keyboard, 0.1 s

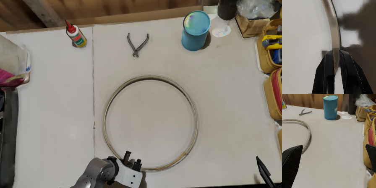R 272 665 14, -36 24 90, 93 1 37, 82. L -112 838 -25, 38 92 3, -35 18 -92, 7. Camera 858, -9 96 26, 100 10 0

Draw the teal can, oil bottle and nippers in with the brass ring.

L> d18 r4 w20 i4 q1 l2 x7
